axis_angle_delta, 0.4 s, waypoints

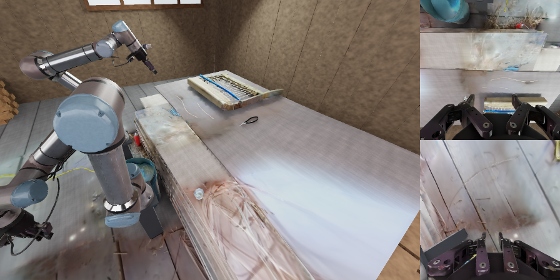R -359 -296 188, 5 -1 -100, -89 46 -5, 32. L 380 344 522, 47 2 -88, 0 100 2, 88. Camera 60 -872 919, 41 64 -65, 84 -54 0

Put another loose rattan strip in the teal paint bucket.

right position: -0.1 -7.7 0.5; rotation: 0.02 0.07 1.00 12.8; gripper: 3.2
